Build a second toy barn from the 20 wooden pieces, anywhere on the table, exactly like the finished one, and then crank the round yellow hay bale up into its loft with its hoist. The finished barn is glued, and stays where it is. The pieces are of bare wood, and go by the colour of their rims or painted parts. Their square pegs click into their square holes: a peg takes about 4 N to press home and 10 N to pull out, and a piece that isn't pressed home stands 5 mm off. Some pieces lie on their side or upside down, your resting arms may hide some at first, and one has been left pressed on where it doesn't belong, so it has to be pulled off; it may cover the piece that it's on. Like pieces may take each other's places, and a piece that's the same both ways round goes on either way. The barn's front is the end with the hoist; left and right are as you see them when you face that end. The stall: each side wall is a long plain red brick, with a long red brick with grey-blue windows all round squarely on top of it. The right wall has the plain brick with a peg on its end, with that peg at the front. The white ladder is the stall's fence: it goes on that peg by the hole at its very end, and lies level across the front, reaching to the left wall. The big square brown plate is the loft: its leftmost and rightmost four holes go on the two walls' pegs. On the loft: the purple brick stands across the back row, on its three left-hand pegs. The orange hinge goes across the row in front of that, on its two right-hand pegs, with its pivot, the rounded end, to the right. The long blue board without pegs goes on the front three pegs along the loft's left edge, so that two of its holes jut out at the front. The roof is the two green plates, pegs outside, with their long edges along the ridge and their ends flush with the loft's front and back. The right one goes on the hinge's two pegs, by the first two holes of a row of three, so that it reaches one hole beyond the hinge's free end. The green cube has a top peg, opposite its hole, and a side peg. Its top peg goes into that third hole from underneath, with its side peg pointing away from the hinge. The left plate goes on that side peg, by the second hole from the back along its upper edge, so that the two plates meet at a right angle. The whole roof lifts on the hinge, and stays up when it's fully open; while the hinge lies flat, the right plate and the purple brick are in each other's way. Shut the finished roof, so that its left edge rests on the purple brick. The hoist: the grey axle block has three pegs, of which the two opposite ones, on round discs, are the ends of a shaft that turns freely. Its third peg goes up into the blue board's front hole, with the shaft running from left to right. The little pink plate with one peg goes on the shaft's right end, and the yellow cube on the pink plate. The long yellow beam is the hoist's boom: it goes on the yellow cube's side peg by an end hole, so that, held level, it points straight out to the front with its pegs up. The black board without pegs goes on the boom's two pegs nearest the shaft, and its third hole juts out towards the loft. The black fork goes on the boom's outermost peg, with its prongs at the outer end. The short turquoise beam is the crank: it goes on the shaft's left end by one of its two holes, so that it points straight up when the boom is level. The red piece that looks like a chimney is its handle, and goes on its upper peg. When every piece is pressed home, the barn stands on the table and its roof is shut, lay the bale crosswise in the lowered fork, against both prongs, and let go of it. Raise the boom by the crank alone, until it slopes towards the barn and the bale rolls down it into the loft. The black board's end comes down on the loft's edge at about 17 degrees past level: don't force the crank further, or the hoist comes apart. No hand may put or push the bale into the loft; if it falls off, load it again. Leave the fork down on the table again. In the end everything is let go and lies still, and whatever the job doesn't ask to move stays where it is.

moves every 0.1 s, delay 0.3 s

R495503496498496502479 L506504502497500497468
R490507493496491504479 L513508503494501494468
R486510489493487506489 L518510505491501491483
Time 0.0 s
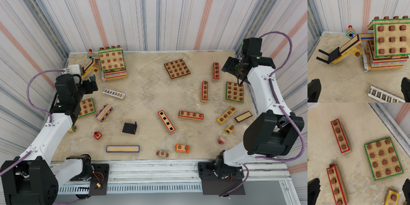C559 R599656384524581554586508449091 L421655378493538592600497509091

R484513485491485507500 L520506507491501489500
R482514480490483509500 L527500511490501487500
R480514477490481511500 L535500513488501485500
R482512479491483510500 L531500511490501487500
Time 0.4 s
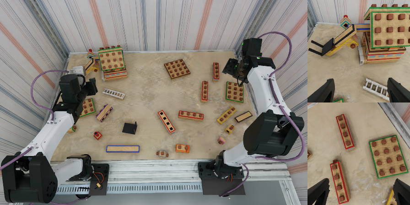C559 R596657384518582554589510455071 L425660378496546589599494508060

R480510478492483510500 L533503508488500487500
R477508476493482512500 L535506505486500487500
R479507477493484511500 L533503506488500489500
R479504475494484512500 L536505503487500489500
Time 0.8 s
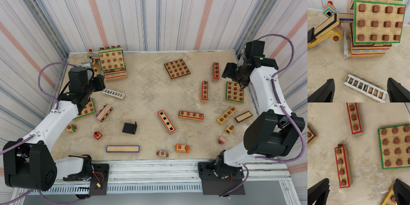C559 R593661380503587549593515467071 L434662381503556583598483508060

R477501474495483513500 L537507501485499489500
R478500475496484512500 L535505501486499490500
R476498474496484514500 L537507499485499490500
R474495473497483515500 L538509495483498490500
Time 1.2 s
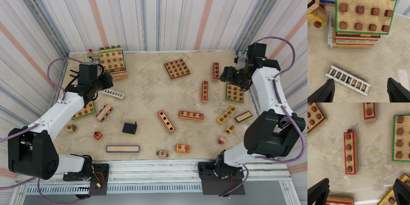C559 R588663376489589544595523479071 L445666383509565575596475510060

R476493474498485515500 L537509495484498491500
R475491474499485516500 L539510491483498492500
R474489473500485517500 L539512488482497493500
R474487474500486516500 L538511487482497494500
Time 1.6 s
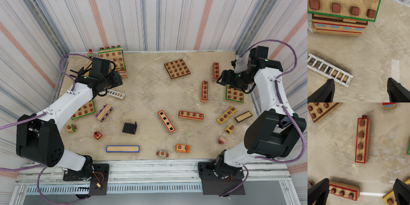C559 R583664371471588539594534493071 L458669383515576564594469514060

R474484474502487517500 L539512484481496495500
R474481474503487518500 L538513481480495496500
R475480474503488518500 L536513480481495497500
R478479476504490517500 L535515476480495499500
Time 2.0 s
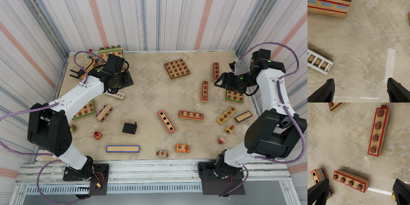C559 R578663367457583535589545503071 L470673381518584552592467521060

R480478477504491517500 L533517472479494500500
R482479478504493516500 L532516472480494501500
R485481481503495512500 L531516468480493503500
R486484484502496509500 L530516466480493504500
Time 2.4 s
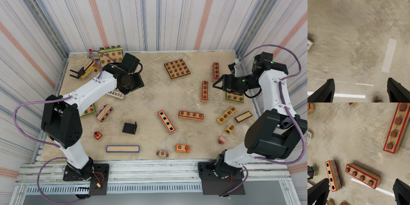C559 R574660364443576533582556512071 L483677377518590539591470529060

R488486486501497507500 L527516465480493505500
R490488487500498506500 L525517463480492507500
R491488487500498505500 L523517461481492508500
R491489487500498505500 L521516461482492509500
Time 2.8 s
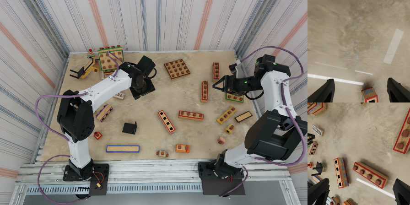C559 R573658362438571533578560516071 L495682370515595526590476536060

R493490489500499504500 L510511469485494507500
R495494492499499503500 L506509472487494507500
R498498496 L504508474488495507500
L506508476489496508500
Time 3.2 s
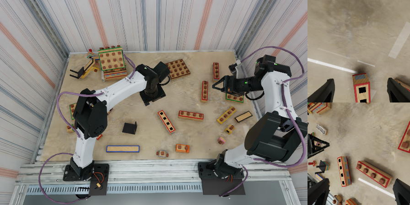C559 R571656360436569533576562518071 L505687361510599514590485542060

L506509475490497508500
R501502502 L503508476491497507500
R501501502 L500506480492498506500
R501501502 L500504484493498506500
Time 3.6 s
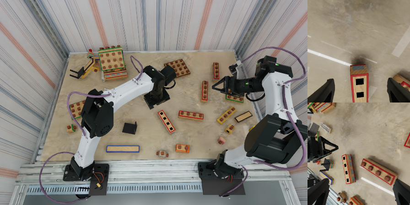C559 R571655359434568532575564518071 L508688358507599509588490545060

R501501502 L501504486493499505500
R501501502 L501505485493499505500
R501501502 L500506484493500505500
R501501502 L499505485493500505500
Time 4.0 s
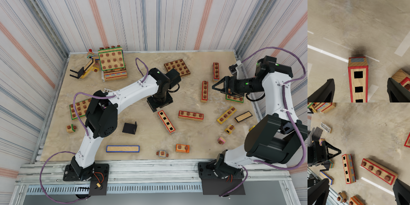C559 R570655359434568532575564518071 L511689354504600507588493547060

R501501502 L498504487494499505500
R501501502 L496503489494499505500
R501501502 L494503489494499505500
R501501502 L494503490495499505500
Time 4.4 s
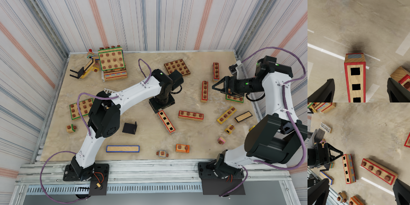C559 R570655359434568532575564518071 L513690353504600506589494546060

R501501502 L493503490495499505500
L494503490495500504500
L495502492496500503500
L496501495497500502500
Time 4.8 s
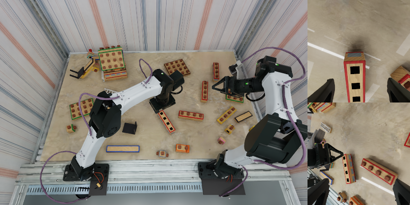C559 R571655359434568531575564517071 L512691352502600504588496547060

L498500498
hold
hold
hold
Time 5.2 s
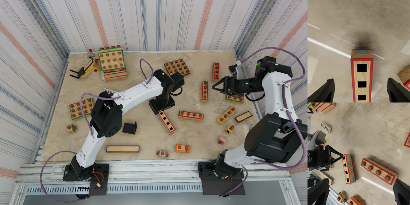C559 R571656359434568531575564517071 L511691350500600501588500547060

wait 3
L503507503501500499500
L506514504502500498500
L507520505502500498500
L507525505502500498500
L505522503
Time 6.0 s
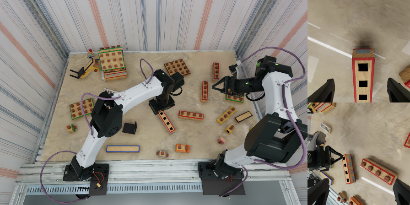C559 R571655359434568531575564517071 L511691350499600500588500547060

L504521502
L504518502
L504518502
L503514502
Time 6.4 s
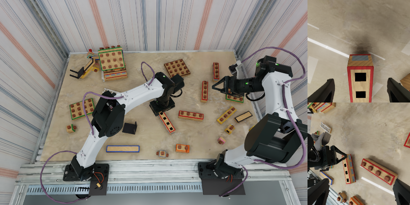C559 R571655359434568531575564517071 L512697351500600501588500547060

L503514501
L502515501
L502514500
L501514500501500500500
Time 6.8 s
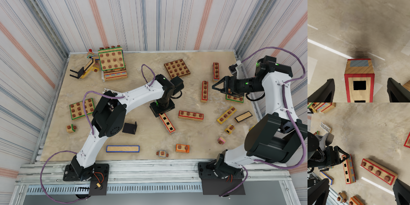C559 R571655359434568531575564517071 L512699351500600501588499547060

L500515500
L500513500
L500512500
L501509501
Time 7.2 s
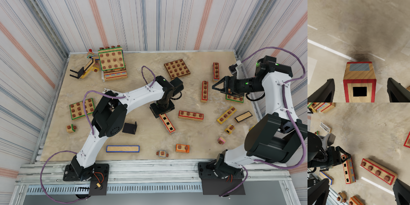C559 R571655359434568531575564517071 L512701351500600501588499547060

L501508501
L500508500
L500508500
L500506500
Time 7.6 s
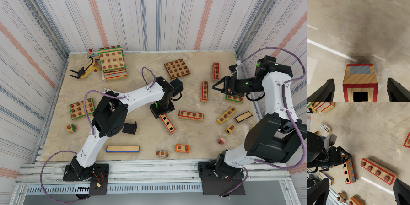C559 R571655359434568531575564517071 L512702350500600501588499547060

L501502501501500500460
L501500502500500500460
L500500501500500500460
L500500501500500500470
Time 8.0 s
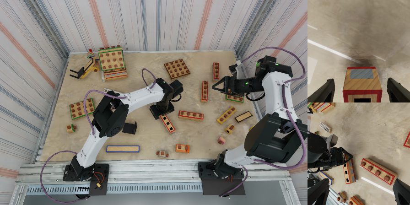C559 R571655359434568531575564517071 L512704350500600501588499547050

L500500501500500500470
L500500501500500500470
hold
hold
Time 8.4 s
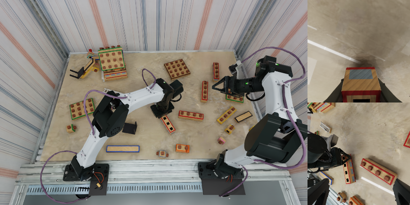C559 R571655359434568531575564517071 L512704350500600501588499547031

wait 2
L502487501499502497490
L504475502499504494490
L508472504500507491490
L510471505501509488490
L509471507502509486490
L511468510503509483490
L512462513506512478490
L513455514507514475490
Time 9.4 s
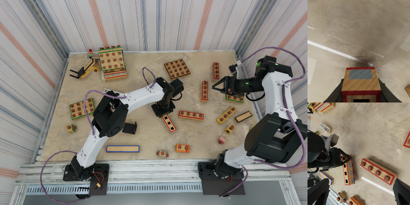C559 R571655359434568531575564517071 L515703350506600499591495542031

L514450515509516473490
L516447516511517472490
L515447514513518472490
L514447512514519472490
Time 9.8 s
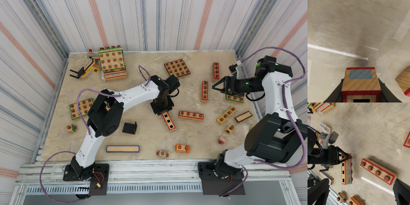C559 R571655359434568531575564517071 L516700352518598499592484535031

L513445511515519472490
L513443512517519472490
L512441511519519472490
L511440510520519473490
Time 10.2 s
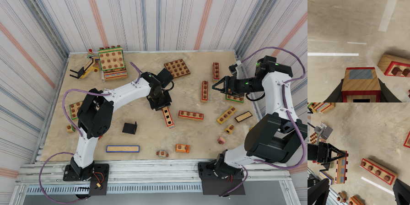C559 R571655359434568531575564517071 L518692355537593501591464522031

L509439509521519473490
L508438509523518473490
L506437507524518474490
L504436505525518474490
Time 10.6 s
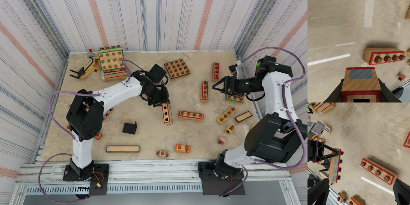C559 R571655359434568531575564517071 L519683358556583503583444502031

L504434504526519474490
L502434503527518475490
R494499506505498501488 L501439502526516477490
R489497512509497501488 L501444500524514480490
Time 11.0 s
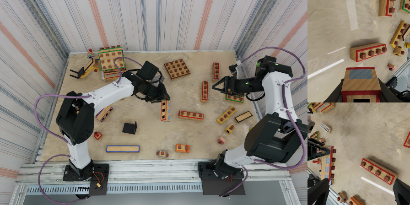C559 R571655359434568531575564517071 L518675359569572505572432484031

R485496517513495502494 L501447499522513482490
R480495518514494503500 L500449499521512483490
R470494517517491506500 L497445497524513481490
R461493516519488508500 L494442495527514480490
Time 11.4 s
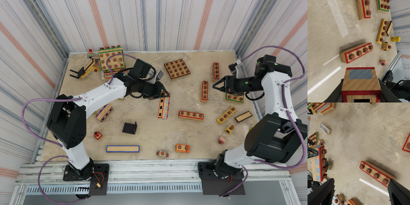C559 R570655362435568534576561523059 L518668359578562506561427467031

R453490513521486510500 L492438493530515478490
R451484510523485511500 L492435492532516478490
R451480505524484511500 L491436490533516478490
R452475501525484512500 L490437489534516479490
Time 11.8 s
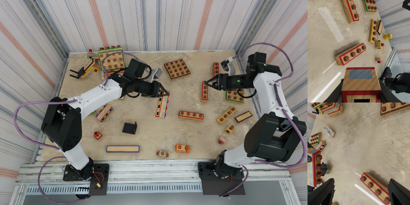C559 R560656367429561535570560539059 L516662358584553506550427453031

R452473495525483512500 L488439486535516480490
R452473491524482513500 L488440485535515480490
R453473485523481513500 L486442482536515480490
R454473481523481513500 L485443481536515481490
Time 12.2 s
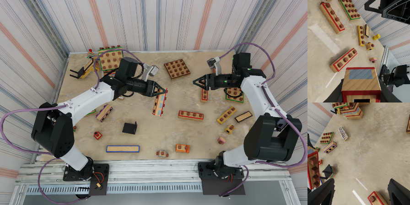C559 R546654369419548533558556559059 L513654357591541506535433435031

R457473476522480513500 L484445479537515482490
R458472473522480513500 L484446478537514482490
R461472468521479514500 L483452477534512484490
R463474464521479514500 L483457478531510486490
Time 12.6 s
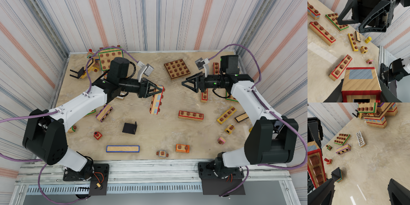C559 R531651366410535525540549577059 L509646354596529504520445419031

R466475461520479513500 L487462483525508489490
R471476462519481512500 L491467487520506491490
R479478468516485510500 L494471489516505492490
R484482472513488509500 L494473490514504493490
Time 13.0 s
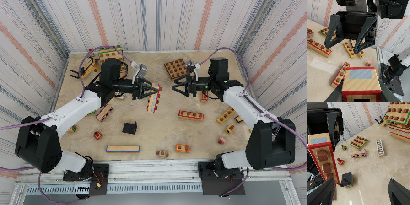C559 R519647358403523511520540590059 L505641350598520501509460409031

R486485475510490507500 L494474490514503494490
R486489476508491506500 L494475491513503494490
R488490477507492505500 L495477492512502495490
R493491481506494505500 L497484495508502496490
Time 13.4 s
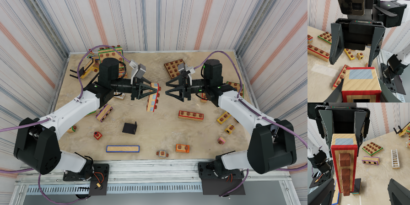C559 R512644352401515501506531595059 L505639349598518500507463407031

R494493484505496504500 L499494498504501498490
R494494486504496503500
R493496487503497502500 L500503501
R493498488502498502500 L500503502
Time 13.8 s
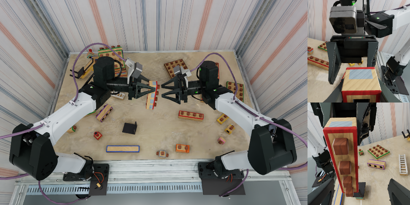C559 R509644349401513497501528596059 L504633347599513499503474404031

R493499490 L500502502
R495500492 L500502502
R498500495 L500502501
R500500496 L500502501
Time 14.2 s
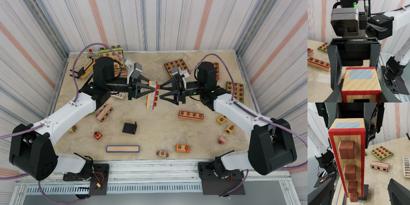C559 R507643347401512494498528596059 L504633347599513499503474403031

R500501496 L500502501
R500502496 L500502501
R500502496 L500502501
R500500497 L500502501
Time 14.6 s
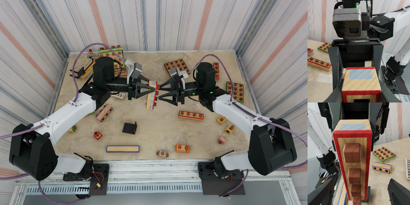C559 R506643346401511493497528596059 L504633347599513499503474403031

R501496498 L500502501
R501494498 L500502501
R501497498 L500502501
L500502501
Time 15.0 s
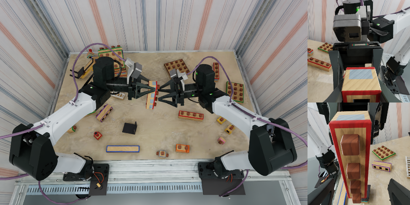C559 R505644345401511494498528596059 L504633347599513499503474403031

L500502501
hold
hold
hold
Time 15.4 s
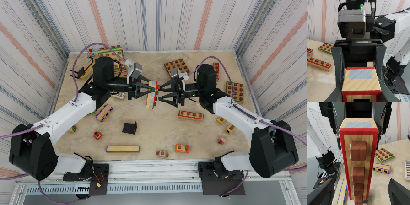C559 R506643345401511495498526597059 L504633347599513499503474403031

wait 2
R493500501500500498500
R487500501
R488499502
R487498504
R488498507
R486497507
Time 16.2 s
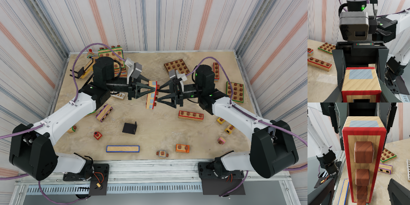C559 R503643343401511493496526597059 L504633347599513499503474403031

R490497509
R490497509
R490497509
R490496508
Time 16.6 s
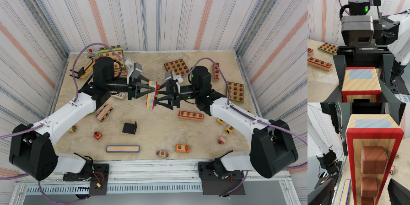C559 R500644342401513493497527596059 L504633347599513499503474404031

R490496508
R490496508
R491496508
R493496508
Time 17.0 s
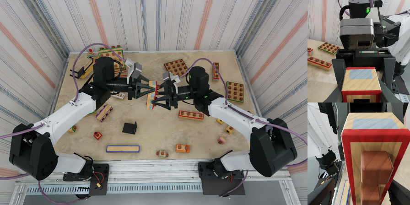C559 R499644342401513493497527596059 L504633347599513499503474404031

R495495509
R496495509
R496495508
R496496508
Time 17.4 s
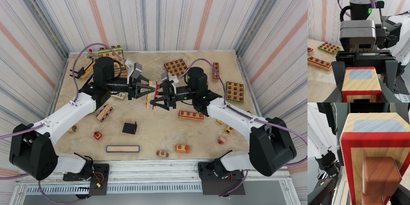C559 R497644342401513494497527596059 L504633347599513499503473404031

R497496507501500501460
R498497504501500501460
R499497502501500501460
R500497501501500501469
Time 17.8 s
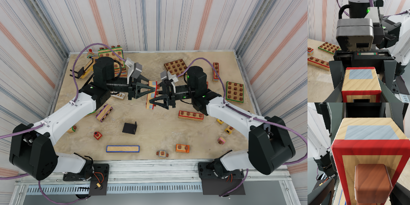C559 R497644343401513494498527596040 L504633347599513500503473404031

R500497501501499501469
R500498501501499501469
R500498501
R500498501
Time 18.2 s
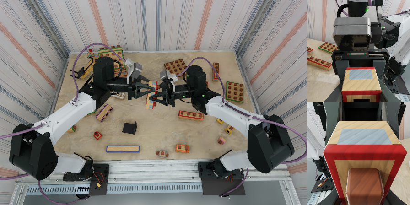C559 R496644344401513494498527596031 L504633347599513500503473404031

R500497500
R500497500
R500498500
R500498500
R500498500
R500498500
R500498500
R500498500
R500498500
R500498500
R500498500
R500498500
R500498500
R500498499
R500498499
R500498499
R500498500
L500500500500500500514
